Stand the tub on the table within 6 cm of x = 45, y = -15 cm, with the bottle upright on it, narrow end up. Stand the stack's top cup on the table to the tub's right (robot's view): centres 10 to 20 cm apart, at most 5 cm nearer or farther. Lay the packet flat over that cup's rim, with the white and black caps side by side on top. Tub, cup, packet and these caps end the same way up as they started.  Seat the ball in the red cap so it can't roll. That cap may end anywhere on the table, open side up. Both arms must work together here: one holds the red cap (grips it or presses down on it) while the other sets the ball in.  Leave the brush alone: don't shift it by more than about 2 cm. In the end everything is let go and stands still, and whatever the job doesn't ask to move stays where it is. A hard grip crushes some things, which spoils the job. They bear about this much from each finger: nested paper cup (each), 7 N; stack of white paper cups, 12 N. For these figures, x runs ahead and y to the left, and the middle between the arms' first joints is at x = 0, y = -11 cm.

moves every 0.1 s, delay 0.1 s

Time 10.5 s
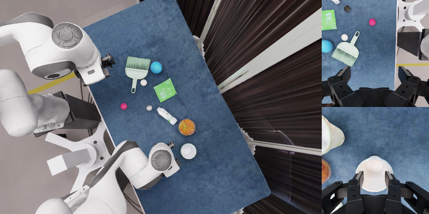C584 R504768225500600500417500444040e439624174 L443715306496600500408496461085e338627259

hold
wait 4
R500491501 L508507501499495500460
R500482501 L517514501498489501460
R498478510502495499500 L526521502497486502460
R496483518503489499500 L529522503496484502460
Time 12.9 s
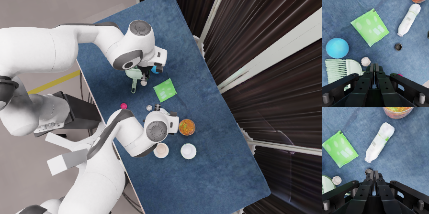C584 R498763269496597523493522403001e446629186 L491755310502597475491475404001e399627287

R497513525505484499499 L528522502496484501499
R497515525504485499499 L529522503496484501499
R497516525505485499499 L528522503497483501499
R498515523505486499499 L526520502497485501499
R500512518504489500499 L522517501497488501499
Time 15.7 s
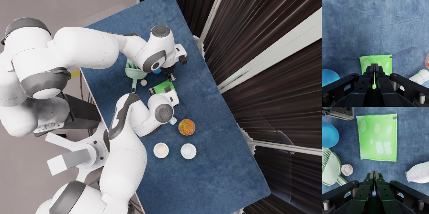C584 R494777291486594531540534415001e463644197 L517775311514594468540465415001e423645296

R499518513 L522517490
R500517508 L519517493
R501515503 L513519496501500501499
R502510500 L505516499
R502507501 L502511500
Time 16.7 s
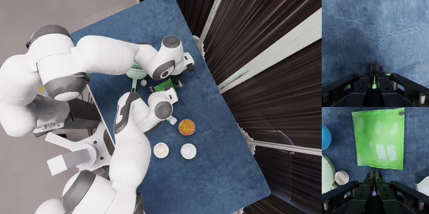C584 R495786295486594532540534415001e467650201 L524787307513594469540466415001e431653296

R505502503 L493499497
R503502502 L495499498
R503502502 L496499498
R503496501 L496495498
R503491501 L497489498
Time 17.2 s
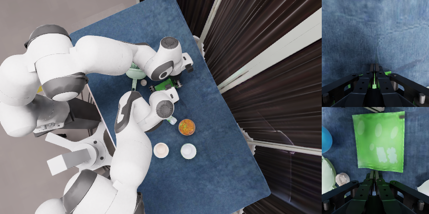C584 R495786295486594531540534415001e466649200 L523787307514594469540466415001e429651296

R503474501 L496473498
R502462501 L496462498
R502472500 L494473498
R502493500 L494494498
R502508500 L495509498
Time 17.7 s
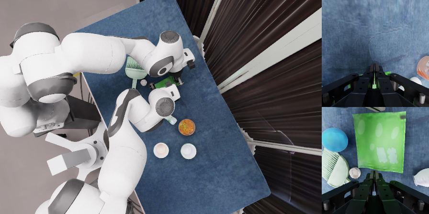C584 R495774295486594531541534415001e462643197 L523774307514594469540466415001e425646294

R504504502 L497504499
R505497502 L498497499
R503497502 L497498498
R503500501 L496502498
R503500501 L497502499
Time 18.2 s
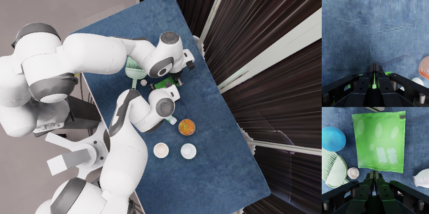C584 R495775295486594531540534415001e463643197 L523775307514594469540466415001e425646293

R503500502 L497501499
R503500502 L497501499
R503500502 L497501499
R503500502 L497501499
R503500502 L497501499
R503500502 L497501499
R503500502 L497501499
R503495492501499499499 L496496491500499501499
R503490483501498499499 L495491482
R502484474501498500499 L495486473500498500499
R502482472501497500499 L494485472499497500499
R501483473501497500499 L493486473499497501499
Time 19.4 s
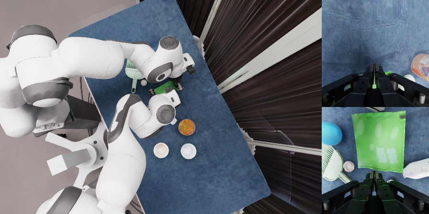C584 R495770285484594530544534417001e460638191 L523770298515594469543466416001e422642290

R501483473501498499499 L493485472500497501499
R501482473501498499499 L494485471500497501499
R500482472501497500499 L493485471500497500499
R501484472501497500499 L493487472499497501499
R501486472501497500499 L494488471500497500499
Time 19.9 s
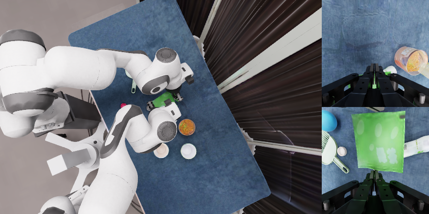C584 R494762270483594530548534419001e451630181 L521762285516594470548466419001e417636284

R501488471501497499499 L494491469500497500499
R500489471501497499499 L493492468500497500499
R500492470501497499499 L493495467499497501499
R501494470 L494497467499497501499
R501496470501498500499 L495499467499497500499
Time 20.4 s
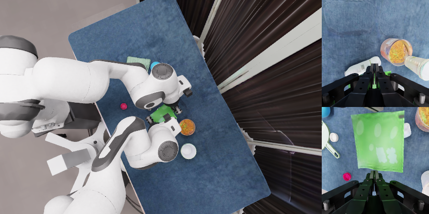C584 R494758253481594529553534422001e440624175 L519758270518594471553466422001e413633278

R501497470501497500499 L494500466500497500499
R501498470501497500499 L494500467500497500499
R501498470501497499499 L494500466500497501499
R501499470 L494500466499497501499
R501499471501498499499 L494500467500497500499
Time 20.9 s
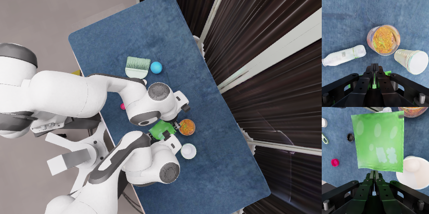C584 R493758238480594528557534425001e432622172 L518758255519594472557466425001e412632274

R501500470501497499499 L494502467500497500499
R501501470501497500499 L494503466500497500499
R502499484 L496502479
R502501488501499500499 L497504482
R501502489500498499499 L496505482500498501499
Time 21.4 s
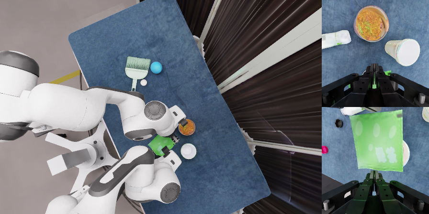C584 R493759223478594527560535428001e427621170 L516759242521594473560466427001e412632269

R501504483 L496506476
R502501490 L497503483
R502503498 L498506491
R503506500501499499499 L498508493
R502508498 L498510490499499500499
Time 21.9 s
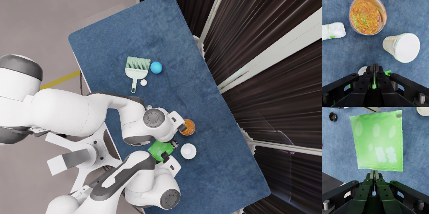C584 R492761217478594526562534429001e427621170 L515761237521594474561467428001e413633267

R503507499 L499507490
R502505500 L499505491
R502503502 L499503493
R502504502 L499505493
R502505503 L499506494
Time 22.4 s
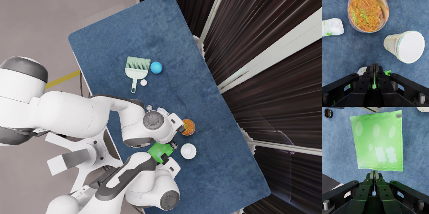C584 R492765215478594526562534430001e430621170 L515765235521594474562466429001e415635267

R502505503 L499505494
R503502504 L500502495
R503500504 L500500495
R502500504 L499500495
R502500504 L499500495
R502500504 L499500495
R502500504 L499500495
R502500504 L499500495
R502500504 L499500495
R502500504 L499500495
R502500504 L499500495
R502500504 L499500495
R502500504 L499500495
R502500504 L499500495
R498500500 L503500498
R494500497 L507500502
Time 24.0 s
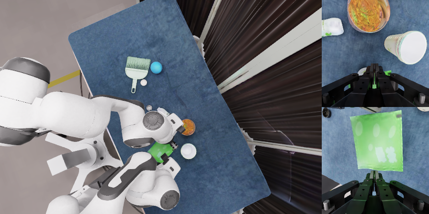C584 R492766215478594526562534430001e431621170 L515766235521594474562466429001e416635267

R491491495 L509490504
R489483494 L511480506
R487480505499506502499 L506479516501504499499
R484484514498512503499 L501485526503508499499
R481493522497514504499 L497497534504510498499
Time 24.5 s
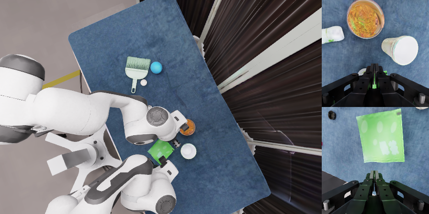C584 R489758216480594528555534424001e420621169 L517760242519595474557467425001e413633269

R482497523497516504499 L495501533504511497499
R484500524497517504499 L494502530503511497540
R485501524496517503499 L495501532503511498540
R484501525496517503499 L495499532503511498540
R484500526496517503499 L494499532504511498540
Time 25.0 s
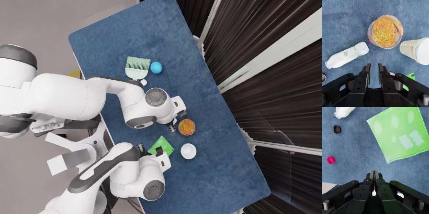C584 R481757229483594528526532409001e415621171 L513761259517596476539471413023e411632274

R485501525497517504499 L494499532504512497540
R485502524497517504499 L495499533504512498540
R485503524497517504499 L495498533503511498536
R485503525496517503499 L495498533504511498527
R485503526496517503499 L495499532504511497518
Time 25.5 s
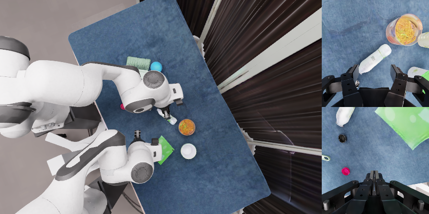C584 R475757243486595528493527404001e415621173 L509762276515597479518477404067e409631279

R485504524496517503499 L495499532504511497509
R486507522496516504499 L495499533503511498500
R486508522496516504499 L494498533504511498500
R487510523496517504499 L495499533504512498500
R487511522496517503499 L495499532504511497500
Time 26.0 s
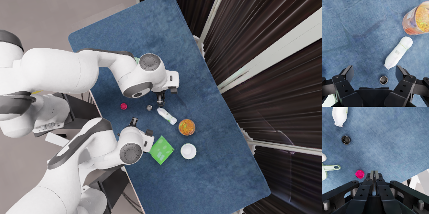C584 R468759256488596526461520410001e421622176 L505762293514598483496483402076e407630283

R487514520496517503499 L495499533504511497500
R488516520496517503499 L495499534504511497500
R489517520496517503499 L495500533504511498500
R488517520496517504499 L495502533504512498500
R487518520496516503499 L496505533504512498500
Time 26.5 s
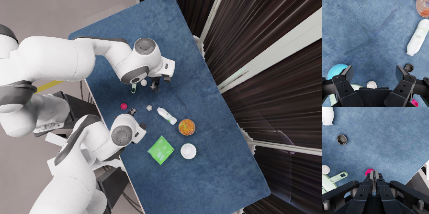C584 R462767267490597524433511427001e436625181 L501763310513598486474490404076e406630287

R487517520496516503499 L497508533504512497500
R489516518497516503499 L499511529504510497500
R491513514497513502499 L500511523503508498500
R493511511497510501499 L501509518503507498500
R494507506498505501499 L503504511502504498500
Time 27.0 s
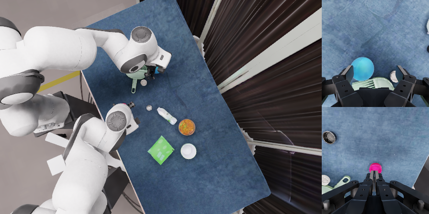C584 R458773276492597522416505446001e444629189 L498768322513598489458495409076e408632291

R496506504499504501499 L502503510502503498500
R498507503498505501499 L502504508501504499500
R494507505498505501499 L501506511502503499500
R493506505498504501499 L502505510502503499500
R496505502499503501499 L503503508502503498500
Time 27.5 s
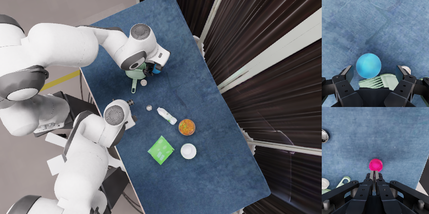C584 R456776279492598520411502454001e445632194 L497771327513599490451498413076e410634294

R497505502499503501499 L503502507
R496506503499504501499 L503503509501502498500
R495505503498504501499 L503503507501502499500
R496504501 L504501504
R498502499 L504499502
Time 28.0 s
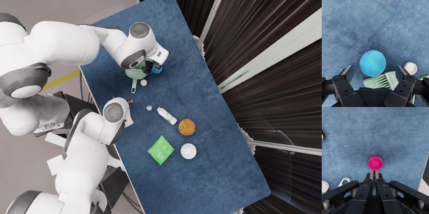C584 R455777281492598520409501459001e444633196 L496773329514599491449499414076e410635295

R499502498 L504499502
R498502498 L504499502
R497502498 L502500502
R497502498
R498501499
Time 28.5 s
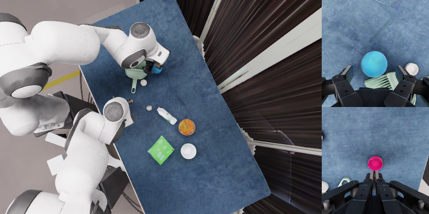C584 R455777281492598519409500459001e445633196 L497772330514599491449500414076e411635295

hold
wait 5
R502503495505500502499 L501509500
R504507490509500504499 L501519500
R508511483514500506499 L502527499
R508512483516499507499 L503527498
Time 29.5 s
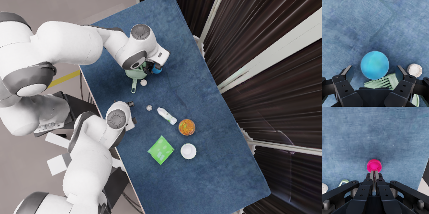C584 R456780277487595529409500460001e453636193 L497779330514599492449500414076e414638297

R505511490513499506499 L503518498
R503513493509500504499 L502511499
R499509500504500502499 L501503500499501499460
R498506502 L501500500499501499460
R501502501 L500500500500500499460
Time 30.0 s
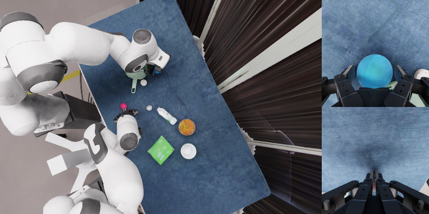C584 R458786274481589542409500459001e472645186 L498785330515599491448500415062e418641299

R501502500 L500500499500499500460
R501502500 L500500498500500500460
R501502500 L500500498500500500460
R501502500 L500500499500500500460
R501502500
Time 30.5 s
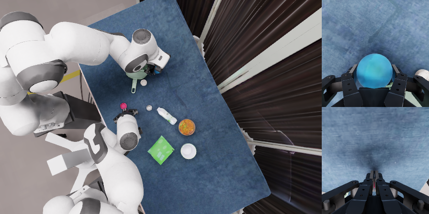C584 R458786274481589542409500459001e472645186 L498785329515598491448500415056e417641299

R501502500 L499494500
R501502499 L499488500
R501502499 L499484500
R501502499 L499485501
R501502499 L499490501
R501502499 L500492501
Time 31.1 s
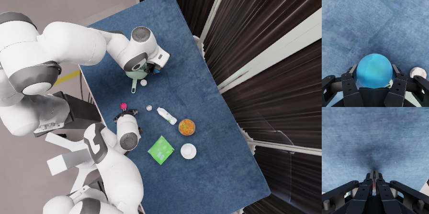C584 R458786274481589542409500459001e472645186 L498779329515598491448500415056e414638298

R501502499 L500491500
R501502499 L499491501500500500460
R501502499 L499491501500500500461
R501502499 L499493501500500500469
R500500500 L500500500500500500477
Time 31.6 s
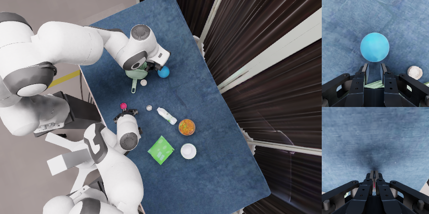C584 R458786274481589542409500459001e472645186 L498776329515598491448500415018e413637297

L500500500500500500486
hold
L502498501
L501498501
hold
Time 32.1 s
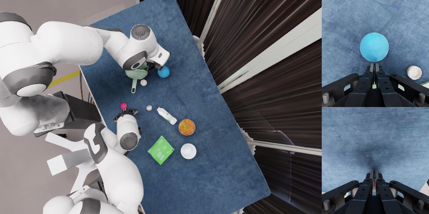C584 R458786274481589542409500459001e472645186 L498776329515598491448500415001e413637296

hold
L501499501500500500540
L500499501500500500540
L500500500500500500540
L500500500500500500540
L500500500500500500540
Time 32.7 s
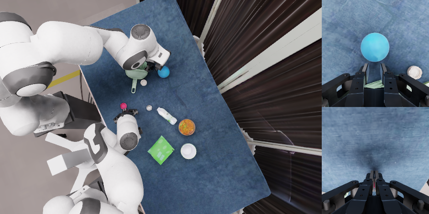C584 R458786274481589542409500459001e472645186 L498775329515598491448500415032e413637297

L499500500500500500540
L500500500500500500536
L500500500500500500527
L500500500500500500518
L500500500500500500509
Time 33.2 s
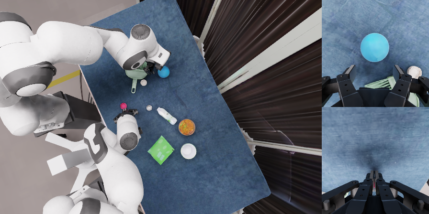C584 R458786274481589542409500459001e472645186 L498776329515598491448500415075e413637297

hold
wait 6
L508506496
L515511491
L522519489
L522522490
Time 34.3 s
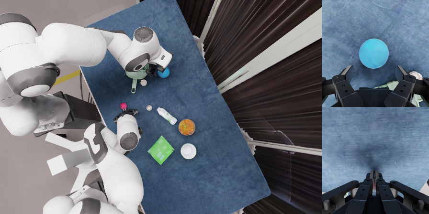C584 R458786274481589542409500459001e472645186 L502778326515598490448500415076e415639297

L515517495
R500501500 L510510497
L504503500501499500460
R500502500 L502502501501499500460
R500502500 L501502501500500500460
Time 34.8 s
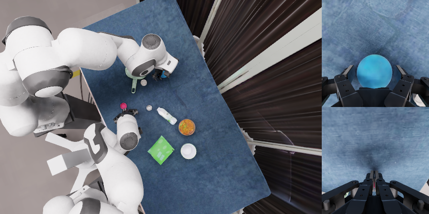C584 R458786274481589542409500459001e472645186 L507784324515598491449500414062e421644297

R500502500 L500501501500500500460
L501501501500500500460
L501501500500500500460
L501501500500500500460
hold
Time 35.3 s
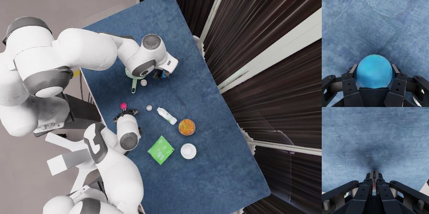C584 R458786274481589542409500459001e472645186 L508784324515598491448500414056e421643297

L500495500
L500489500
L500484500
L498484500
L497488500
L497492500
L498492500
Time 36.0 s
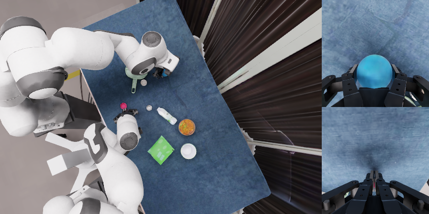C584 R458786274481589542409500459001e472645186 L508778324515598491448500414056e419641296

L498491499
L498491499
L498491500
L498495500
L497498500
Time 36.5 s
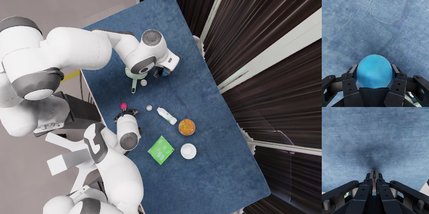C584 R458786274481589542409500459001e472645186 L508775324515598491448500414056e417639295

L498499499
L498499500
hold
L499498500
hold
hold
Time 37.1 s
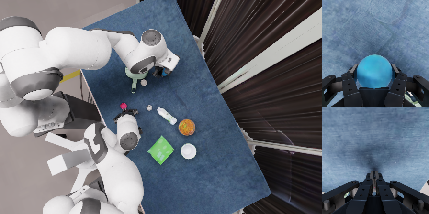C584 R458786274481589542409500459001e472645186 L508775324515598491448500414056e417639295

hold
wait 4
L492500494498504499490
L484501488496507498490
L476500482494509496490
L475500481494511495490
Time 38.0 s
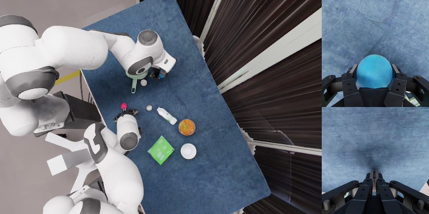C584 R458786274481589542409500459001e472645186 L502775320516598485441498419056e413637295

L475500479493511495490
L476500479493511495490
L476500480493511495490
L474499479493511495490
L475499479493511495490
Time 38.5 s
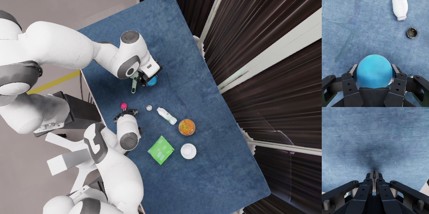C584 R458786274481589542409500459001e472645186 L490775310519594472426495433056e406632296

L475499479494511495490
L476499479494511495490
L475499480493511496490
L475499480493511496490
L476499481493511495490
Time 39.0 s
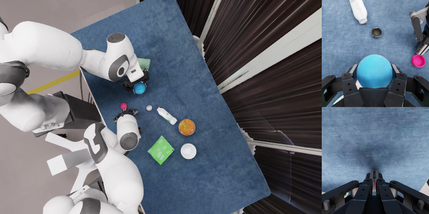C584 R458786274481589542409500459001e472645186 L476775299518589457413494451056e400629295

L476499479494511495490
L475499479494511495490
L476499480493511495490
L476499480493511495490
L487499489496506497490
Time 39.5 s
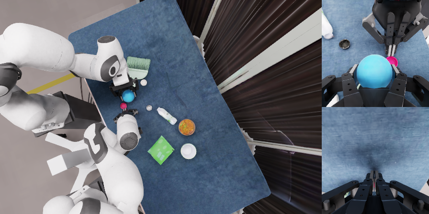C584 R458786274481589542409500459001e472645186 L462775288514582444404496471056e396627293

L489499490497505498490
L489500488497507497490
L485502487496506497490
L492501494498503498490
L499503495
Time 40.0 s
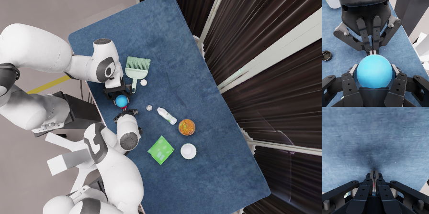C584 R458786274481589542409500459001e472645186 L455776283510578438402499482056e395627293

L501506495499501499490
L501509495
L501509496499501499490
L502505497
L503505497
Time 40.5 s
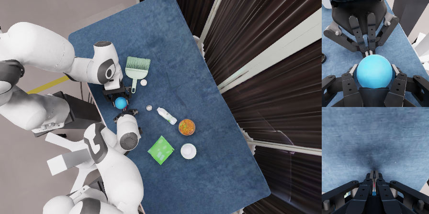C584 R458786274481589542409500459001e472645186 L454780280509577437401499485056e397628296

L503506498
L503505498
L503503499
L503502499
L503503499
L503503499
L503503499
L503503499
L503503499500500499520
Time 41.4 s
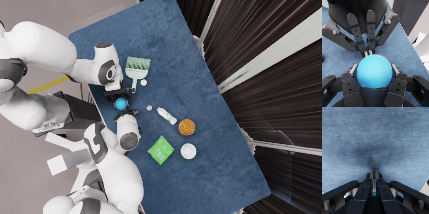C584 R458786274481589542409500459001e472645186 L454781280509577437401499485056e398629297

L503503499500500499520
L503502499500500499520
L503501499499500499513
hold
hold
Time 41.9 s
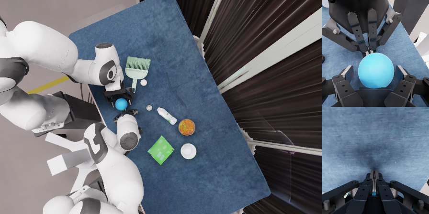C584 R458786274481589542409500459001e472644186 L455781280510577437401500485076e398629297

hold
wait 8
R503496494 L499490503
R506490487 L499479506
R507480483499500499499 L499469511501499501500
R506473485497499498499 L498468512503499502500
